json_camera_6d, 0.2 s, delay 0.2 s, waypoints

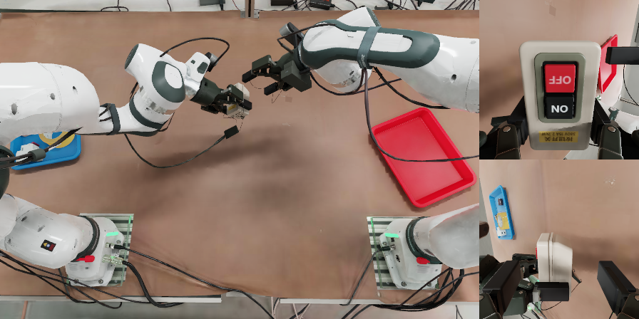R 46 -227 878, -69 21 69, 72 23 66, 83. L 4 -159 911, 72 23 65, 69 -21 -69, 57. Camera 1033, -2 -31 -95
{"right": {"position": [0.046, -0.227, 0.878], "rotation": [0.021, -0.951, 0.310, 0.720, 0.229, 0.655], "gripper": 0.083}, "left": {"position": [0.004, -0.159, 0.911], "rotation": [0.020, -0.950, 0.313, 0.693, -0.212, -0.689], "gripper": 0.057}}

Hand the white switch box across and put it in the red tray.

{"right": {"position": [0.026, -0.215, 0.885], "rotation": [0.019, -0.950, 0.312, 0.723, 0.229, 0.652], "gripper": 0.083}, "left": {"position": [0.004, -0.159, 0.911], "rotation": [0.014, -0.950, 0.311, 0.696, -0.214, -0.685], "gripper": 0.017}}
